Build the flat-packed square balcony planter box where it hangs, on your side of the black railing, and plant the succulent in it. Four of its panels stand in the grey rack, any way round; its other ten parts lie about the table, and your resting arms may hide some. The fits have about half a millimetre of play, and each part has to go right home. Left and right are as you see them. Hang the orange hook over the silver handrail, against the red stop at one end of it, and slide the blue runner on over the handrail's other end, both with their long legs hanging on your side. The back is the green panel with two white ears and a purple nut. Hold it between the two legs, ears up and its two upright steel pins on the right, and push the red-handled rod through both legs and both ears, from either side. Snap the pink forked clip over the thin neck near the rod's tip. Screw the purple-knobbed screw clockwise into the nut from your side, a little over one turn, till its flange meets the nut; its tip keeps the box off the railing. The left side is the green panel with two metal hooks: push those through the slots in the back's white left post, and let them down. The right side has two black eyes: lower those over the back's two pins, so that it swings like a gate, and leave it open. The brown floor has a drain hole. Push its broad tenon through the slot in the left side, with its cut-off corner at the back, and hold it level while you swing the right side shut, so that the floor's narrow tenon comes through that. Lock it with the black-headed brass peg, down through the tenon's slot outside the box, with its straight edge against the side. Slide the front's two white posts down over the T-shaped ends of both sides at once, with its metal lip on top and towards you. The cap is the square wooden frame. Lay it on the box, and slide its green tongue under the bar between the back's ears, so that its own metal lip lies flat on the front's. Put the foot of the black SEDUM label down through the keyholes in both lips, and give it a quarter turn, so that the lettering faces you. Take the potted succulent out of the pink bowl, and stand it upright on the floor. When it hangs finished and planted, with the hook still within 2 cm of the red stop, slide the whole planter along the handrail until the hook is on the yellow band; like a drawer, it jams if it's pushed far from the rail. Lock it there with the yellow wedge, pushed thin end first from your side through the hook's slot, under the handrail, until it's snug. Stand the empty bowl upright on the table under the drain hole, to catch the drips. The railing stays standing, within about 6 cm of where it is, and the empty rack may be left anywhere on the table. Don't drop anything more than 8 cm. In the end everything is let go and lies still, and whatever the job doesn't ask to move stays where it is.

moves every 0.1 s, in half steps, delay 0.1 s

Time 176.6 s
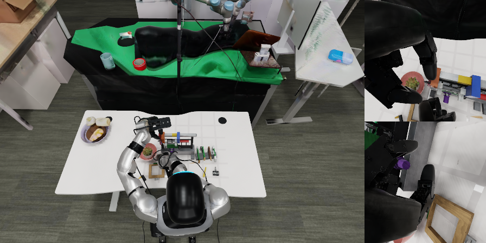C555 R488763365569553549441581495032e506711321 L471710379535587465472474408029e445686328

R508506519512494489500e515494521
R504508518514490489500e515494521
R501506514514488491500e518492523
R499506513517486492500e520492522
